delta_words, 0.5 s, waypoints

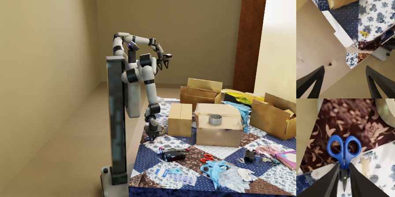R 23 864 1607, -9 97 24, 94 1 33, 18. L 140 596 2404, 25 94 -24, -72 1 -70, 70. Base. Camera 878, 0 34 94, 100 0 0

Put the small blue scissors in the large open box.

R left 4 up 106 near 2 tipaway 0 close 18 L down 1 ccw 1 open 1 B500500501
